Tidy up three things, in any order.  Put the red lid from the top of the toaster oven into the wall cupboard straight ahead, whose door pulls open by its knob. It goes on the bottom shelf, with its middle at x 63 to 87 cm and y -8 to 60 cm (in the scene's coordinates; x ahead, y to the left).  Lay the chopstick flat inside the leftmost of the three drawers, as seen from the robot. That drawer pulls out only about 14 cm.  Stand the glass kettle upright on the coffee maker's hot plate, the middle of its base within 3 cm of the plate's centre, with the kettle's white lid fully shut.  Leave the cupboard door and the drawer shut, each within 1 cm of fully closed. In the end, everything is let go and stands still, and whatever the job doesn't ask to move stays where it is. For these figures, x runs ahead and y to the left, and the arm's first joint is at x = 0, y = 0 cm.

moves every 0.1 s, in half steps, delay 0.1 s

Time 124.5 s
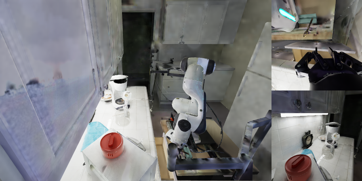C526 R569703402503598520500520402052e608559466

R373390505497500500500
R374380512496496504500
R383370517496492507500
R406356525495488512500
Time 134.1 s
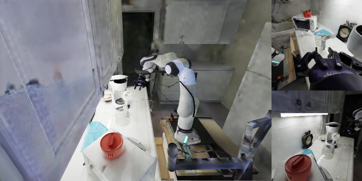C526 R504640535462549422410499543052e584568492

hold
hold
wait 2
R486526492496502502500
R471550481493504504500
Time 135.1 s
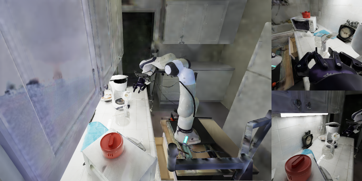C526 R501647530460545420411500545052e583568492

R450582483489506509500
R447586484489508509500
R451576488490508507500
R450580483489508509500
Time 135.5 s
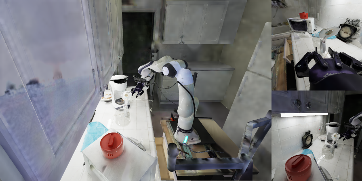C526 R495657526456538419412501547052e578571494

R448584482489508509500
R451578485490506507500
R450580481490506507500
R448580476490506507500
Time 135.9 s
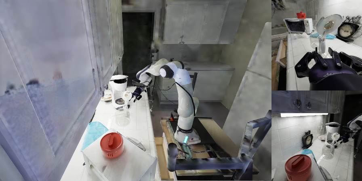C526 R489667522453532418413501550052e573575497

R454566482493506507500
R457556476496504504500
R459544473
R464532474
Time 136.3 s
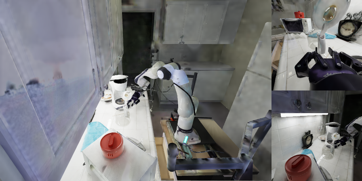C526 R484675517451528417414501551052e569579499

R465526476
R470522480
R474520484
R478518488502504504500
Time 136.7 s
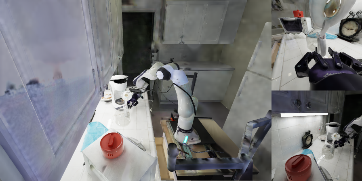C526 R480678512452528417414501550052e567579498

R483516495502504504500
R483512495
R483510495
R481510491
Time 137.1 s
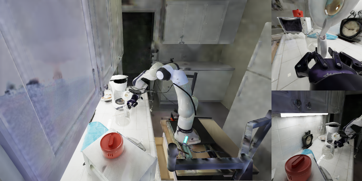C526 R479678510452527417414501551052e567579497

R480510489
R484510493
R487508499
R489506503
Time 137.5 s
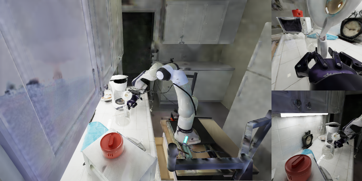C526 R478679508452527417414501550052e566579497

R490506505
R490506505
R493506504
R496504502
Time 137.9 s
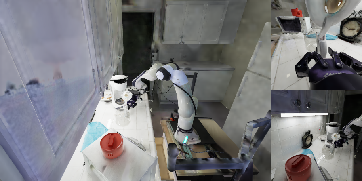C526 R477679508451528417414500551052e566579497

hold
hold
hold
hold
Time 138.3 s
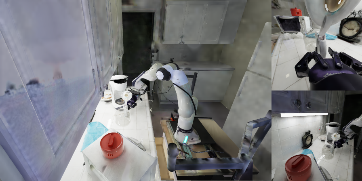C526 R476680508450528418415500552052e566579497

R500500503499500499460
R500500503499500499460
R501500501499500499460
R500500500500500500460
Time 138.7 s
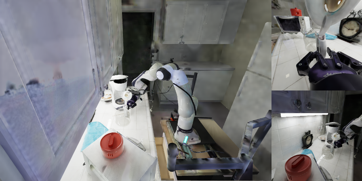C526 R477680508450527418415499552036e566579497

R500500500500500500468
R500500500500500500468
R500500500500500500468
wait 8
R511500497500516500490
R524500495500530500490
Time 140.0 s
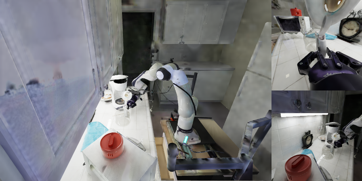C526 R476680508449527418415500553032e567579497

R534500490500542500490
R541498486503542500490
R542498484504538498490
R536496485504526498490
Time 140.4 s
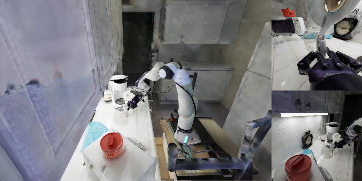C526 R478680508436526428426500567032e571574494

R533496485504522498490
R528496485503520500490
R526496483503522500490
R526496483503522500490
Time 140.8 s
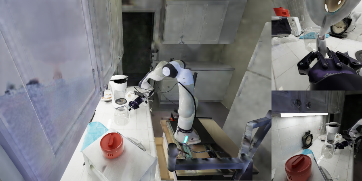C526 R482680507427526436434501575032e577570490

R523496484504520498490
R519494485504512498490
R512494487504506498490
R508494488
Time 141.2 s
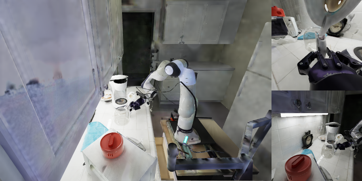C526 R484680506422526443441501581032e580567487

R504496493
R503496491
R503496494
R503496494
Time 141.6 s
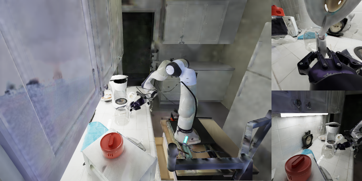C526 R485680506422527444442500581032e581567486

R501496499
hold
R500496503
R500496503
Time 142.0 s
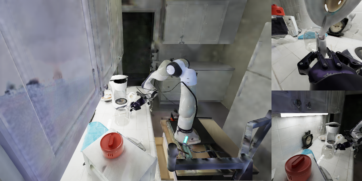C526 R485680505422528444442500581032e582566485

R500496503499500501520
R502496504499500501520
R516490515499500501520
R531486526499500501514
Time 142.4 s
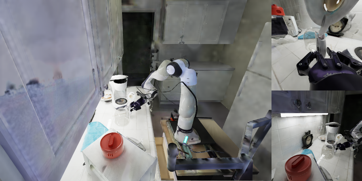C526 R485680505422528444442500582043e582566485

R548478536500498500505
R564472540500496497500
R573452554503492491500
R576436562507490484500
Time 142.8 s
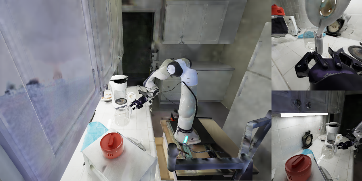C526 R491677511421529446443498582052e586565484

R569414567508484480500
R559398566510480477500
R540384554512472478500
R527378541511464480500
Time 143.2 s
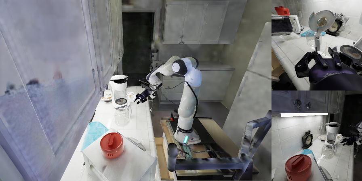C526 R500666521427538443437496578052e594562481

R514378532511458480500
R508382529510456477500
R505424524505466480500
R502464518502480483500
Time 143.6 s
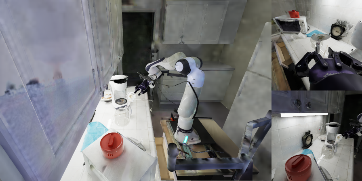C526 R502645525440546434424495565052e599561478

R503500511499488486500
R502520507497492486500
R500522506495492487500
R500520506497494489500
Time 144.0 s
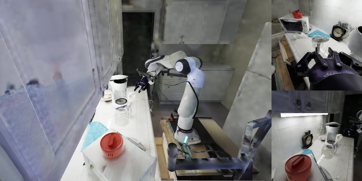C526 R503641526444548432421495561052e598561478

R497516509498494490500
R499510507498496493500
R500502506
R502498504
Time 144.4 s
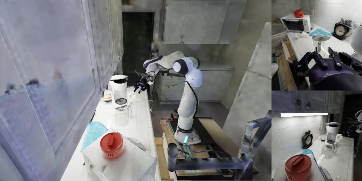C526 R502644526449550430419500559052e595562481

R503496503
R504496498
R503496497
R501498496
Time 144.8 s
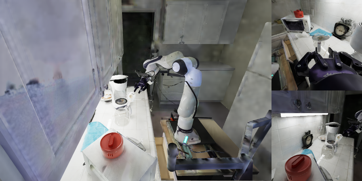C526 R503643527449550430419500559052e594562481

R501498496
R501498496
R501498496
R501498496
R485498472
R467500447
R461502442501504501500
R448502433501506501500
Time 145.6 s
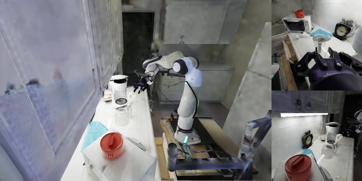C526 R501643523450550429418501557052e595562480

R442502430500508503500
R441500429500508503500
R441500431500508503500
R444498434501508501500
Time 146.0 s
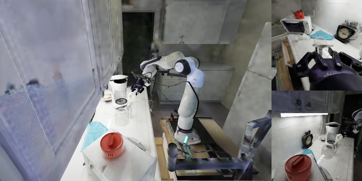C526 R494643513451550428418501557052e596561477

R445498438500510503500
R445496438500510503500
R445498438500510503500
R463506460497508503500
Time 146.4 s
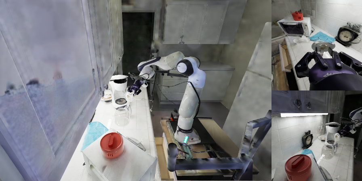C526 R486643503451550429418500557052e597560474

R480514481496508504500
R506526520493508507500
R526536551492508509500
R529536560490508510500
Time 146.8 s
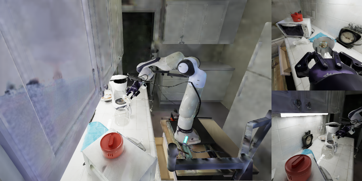C526 R485644500450549429418501558052e597560473

R532552563488506513500
R529564557482502516500
R519564545485500516500
R508578535482500516500
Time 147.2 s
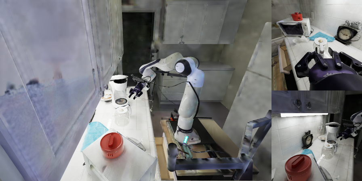C526 R491650507447544427420501560052e595561477

R498582526482502519500
R491580519484502518500
R489560517486502515500
R491552516489502512500
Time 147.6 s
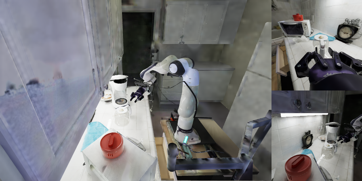C526 R493660510444534424420502560052e588564484

R489542517491502513500
R491538519492502512500
R491536519493502513500
R491534519493502510500
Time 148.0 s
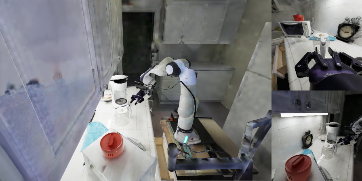C526 R493665510444529423420502559052e583567488

R489530517495502509500
R489528517495502509500
R489528517496502510500
R489528517496502510500
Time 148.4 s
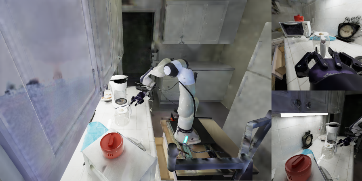C526 R494669510443525422419502559052e580569491

R491524516497502509500
R491518516499504507500
R489514515500504506500
R489508515500504506500
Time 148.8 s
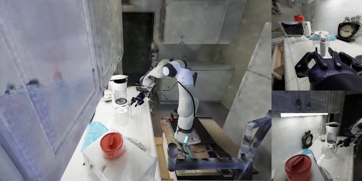C526 R494671510443524421419502559052e578571493

R491508513500502506500
R491508513500502506500
R493510513
R496508510
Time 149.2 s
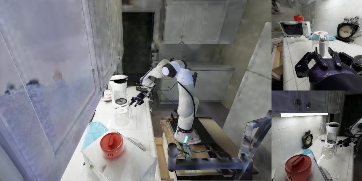C526 R493672511442523422420500560052e578571494

R497506506
hold
hold
R500498497
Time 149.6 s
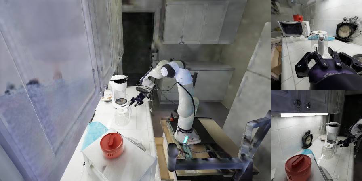C526 R492673512441522422420500560052e576572495

R500498497
R501498496
R501498496
R489510479
R476522464
R467528450
R463534446
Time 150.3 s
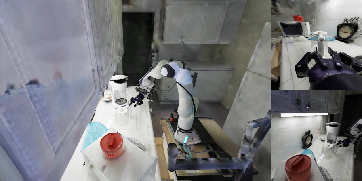C526 R491673511442521421420500559052e576573495

R472532460
R476528467
R481522474
R482518475
